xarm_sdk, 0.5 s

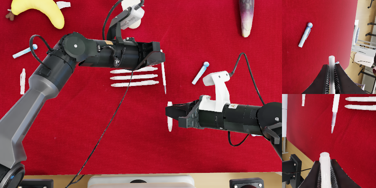R 249 -80 209, 11 81 -58, 18 -59 -79, 10. L 377 -52 198, 4 -82 -57, 9 -57 82, 5. Camera 257 -10 853, 5 0 -100, -2 -100 -1
right.set_servo_cartesian([248.8, -80.3, 209.4, -126.4, -12.1, 1.2])
right.set_gripper_position(84)
left.set_servo_cartesian([377.2, -51.7, 197.5, 125.0, 2.9, 4.5])
left.set_gripper_position(41)

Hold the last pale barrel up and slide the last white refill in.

right.set_servo_cartesian([248.7, -80.3, 209.3, -126.4, -12.1, 1.2])
right.set_gripper_position(0)
left.set_servo_cartesian([367.6, -62.6, 211.1, 122.8, 2.2, 3.1])
left.set_gripper_position(0)
